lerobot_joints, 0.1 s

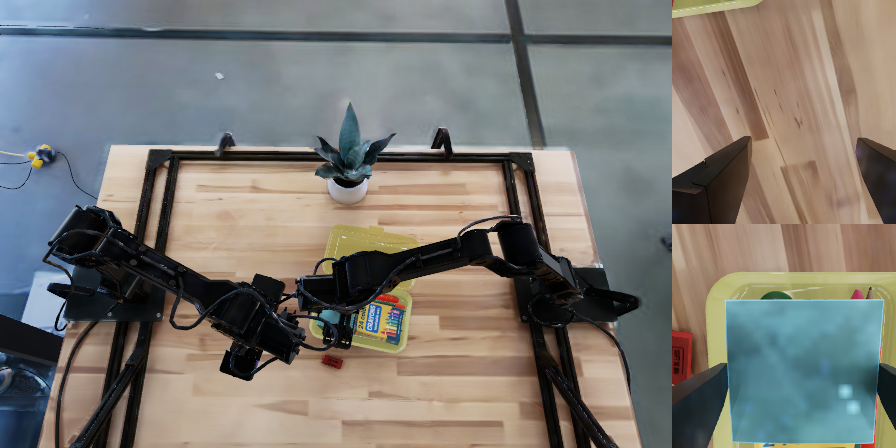R joints 8 127 103 -56 3 18, -50 8 73, 3 17 -98, 98 -19 0, 75. L joints -23 100 75 -66 -9 -6, -102 165 121, 13 -5 -99, -94 30 -14, 55. Camera -301 26 1046, 42 -1 -91, 0 -100 1
{"right_j1.pos": 7.7, "right_j2.pos": 127.5, "right_j3.pos": 103.5, "right_j4.pos": -55.8, "right_j5.pos": 3.0, "right_j6.pos": 17.7, "right_grip.pos": 94, "left_j1.pos": -22.7, "left_j2.pos": 99.7, "left_j3.pos": 75.4, "left_j4.pos": -65.6, "left_j5.pos": -8.7, "left_j6.pos": -5.7, "left_grip.pos": 69}

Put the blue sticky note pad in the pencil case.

{"right_j1.pos": 7.7, "right_j2.pos": 127.6, "right_j3.pos": 102.6, "right_j4.pos": -54.6, "right_j5.pos": 2.9, "right_j6.pos": 17.9, "right_grip.pos": 43, "left_j1.pos": -22.7, "left_j2.pos": 99.7, "left_j3.pos": 75.4, "left_j4.pos": -65.6, "left_j5.pos": -8.7, "left_j6.pos": -5.7, "left_grip.pos": 69}
